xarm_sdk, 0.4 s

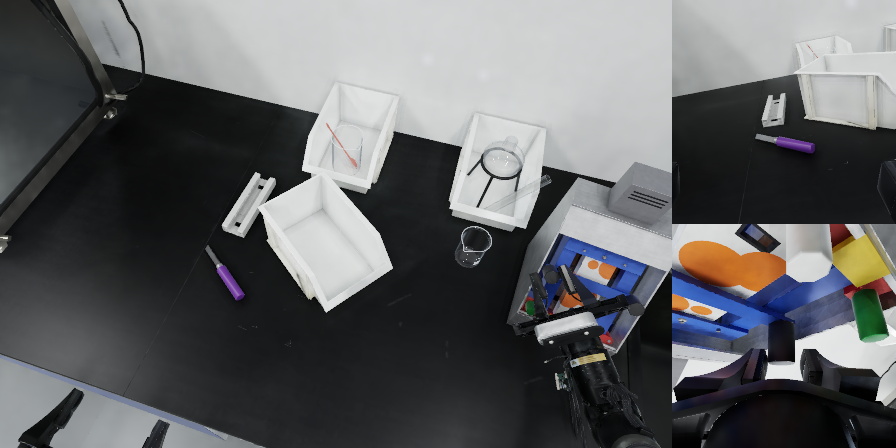R 574 -245 141, 90 44 4, -35 77 -54, 26. L 183 290 167, 100 -2 -6, -3 -98 -19, 98. Camera 171 -8 790, 51 16 -84, 30 -95 1
right.set_servo_cartesian([573.7, -244.9, 141.1, -85.3, 57.2, -59.8])
right.set_gripper_position(225)
left.set_servo_cartesian([183.2, 290.2, 166.8, -107.6, -78.4, -73.9])
left.set_gripper_position(850)

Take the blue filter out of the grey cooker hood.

right.set_servo_cartesian([579.8, -245.8, 153.0, -84.2, 56.9, -58.4])
right.set_gripper_position(0)
